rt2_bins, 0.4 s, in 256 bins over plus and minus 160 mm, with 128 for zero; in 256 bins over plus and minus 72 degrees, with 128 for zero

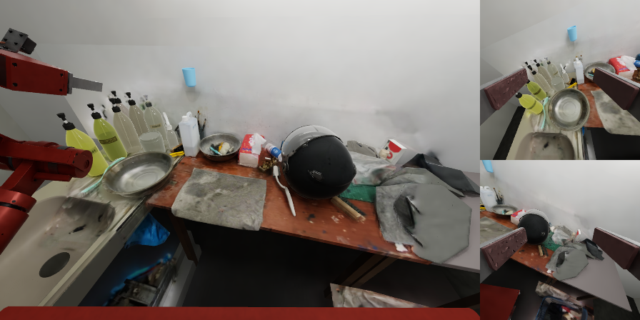R 230 -482 457, 94 0 -35, 10 -96 28, 94. L 515 379 461, 93 -1 -37, -13 -94 -31, 94. Base. Head 0 38. Camera 108 0 540, 80 0 -61, 0 -100 0

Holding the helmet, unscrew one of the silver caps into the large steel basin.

0 128 128 128 128 128 128 0 128 128 128 128 128 128 0 143 123 129 128 128
